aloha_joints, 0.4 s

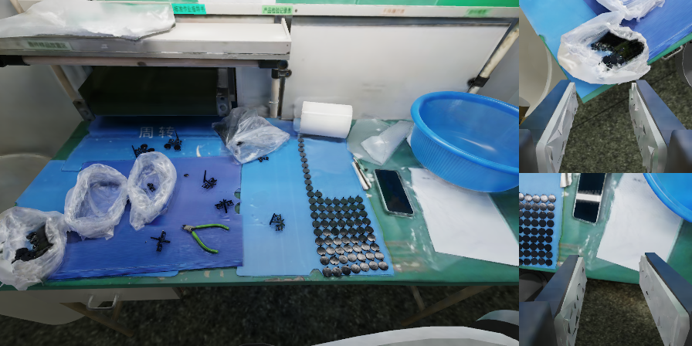R joints 77 11 -19 -108 122 118 54, 372 -525 432, 19 -1 -98, 0 -100 1, 24. L joints -3 54 -79 -116 -117 147 -62, 441 449 366, 20 -2 -98, -66 -74 -12, 23. Base. Head -10 48. Camera 119 -9 582, 66 -13 -74, -17 -99 2
[-0.052, 0.946, -1.375, -2.018, -2.047, 2.573, -1.075, 0.27, 1.347, 0.200, -0.326, -1.883, 2.124, 2.055, 0.939, 0.28, 0.000, 0.000, 0.000, -0.175, 0.835]

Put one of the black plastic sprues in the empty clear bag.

[-0.053, 0.954, -1.349, -2.003, -2.037, 2.550, -1.098, 0.26, 1.347, 0.200, -0.326, -1.883, 2.124, 2.055, 0.939, 0.26, 0.000, 0.000, 0.001, -0.175, 0.835]
